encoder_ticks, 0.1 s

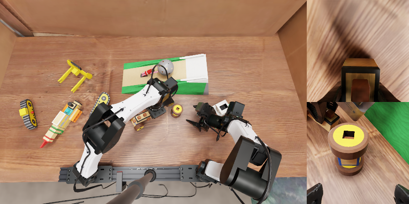R joints -25 88 32 -27 -58 -84, 261 -217 66, 45 72 -53, 87 -49 6, 70. L joints -46 128 99 -69 -2 12, 281 -31 35, -7 10 -99, -85 -52 1, 31. Camera 53 -33 850, 33 0 -95, -1 -100 0
1758,3047,2413,1736,1386,1088,70,1520,3502,3179,1268,2030,2187,31

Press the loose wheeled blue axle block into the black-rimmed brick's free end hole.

1764,3058,2391,1732,1365,1093,71,1520,3502,3179,1268,2030,2187,0
